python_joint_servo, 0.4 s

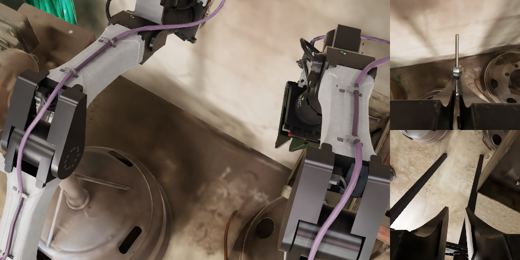R joints -9 108 85 -60 -15 -4, 345 -223 1086, 16 24 -96, -5 -97 -25, 23. L joints -20 137 113 -7 12 10, 601 -39 1096, 72 -47 -51, -57 -82 -4, 3. Camera -60 -99 1907, 45 5 -89, 11 -99 0
right.servo_j([-0.161, 1.879, 1.476, -1.045, -0.258, -0.072])
right.gripper.move(0.023)
left.servo_j([-0.350, 2.392, 1.975, -0.129, 0.202, 0.173])
left.gripper.move(0.003)

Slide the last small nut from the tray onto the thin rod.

right.gripper.move(0.022)
left.servo_j([-0.237, 2.391, 2.166, -0.614, -0.143, 0.160])
left.gripper.move(0.000)
